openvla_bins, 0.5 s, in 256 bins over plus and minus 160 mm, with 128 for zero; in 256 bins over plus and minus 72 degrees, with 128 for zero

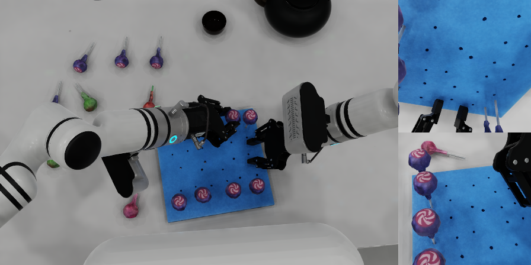R 102 35 781, -59 25 77, 1 -95 32, 31. L 53 -24 737, 64 -10 76, -47 -84 29, 22. Camera 774, 0 -33 -94

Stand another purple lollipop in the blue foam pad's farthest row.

128 128 128 128 128 128 126 128 129 131 128 128 128 49
